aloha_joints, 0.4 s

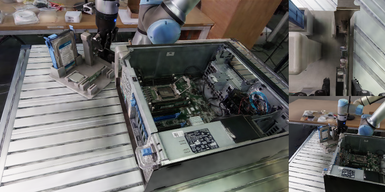R joints -3 -122 155 -126 -93 -138, 108 -225 74, -5 -6 -100, -71 71 0, 32. Camera 751 -305 498, -63 29 -72, 28 95 13
[-0.060, -2.133, 2.699, -2.206, -1.620, -2.409, 0.36]

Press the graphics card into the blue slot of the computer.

[-0.060, -2.116, 2.713, -2.238, -1.621, -2.408, 0.37]
